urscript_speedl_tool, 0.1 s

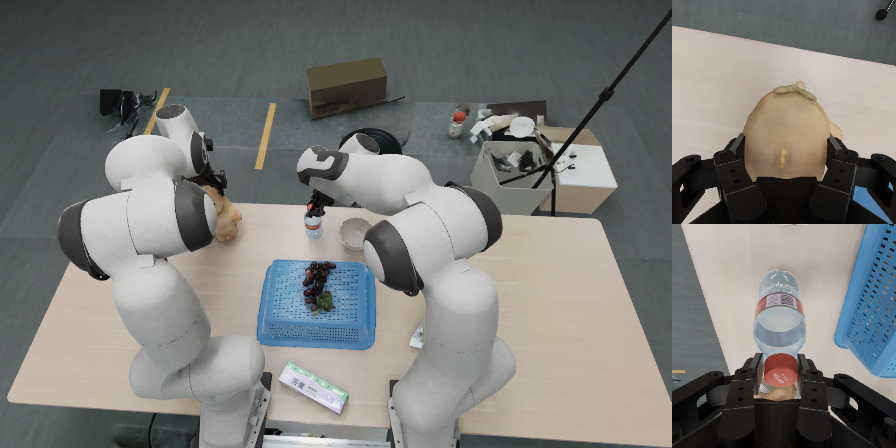R -84 975 685, -48 88 1, -5 -1 -100, 30. L -404 952 726, 0 100 0, 99 0 12, 63. Camera 1143, -1 84 54, 100 1 0

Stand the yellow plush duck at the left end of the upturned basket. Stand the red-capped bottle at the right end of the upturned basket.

speedl(in_tool([-0.128, 0.004, -0.235, 0.00, 0.00, 0.00]), a=5) # right
rq_move(216) # right
speedl(in_tool([-0.006, 0.007, -0.258, 0.00, 0.00, 0.00]), a=5) # left
rq_move(128) # left
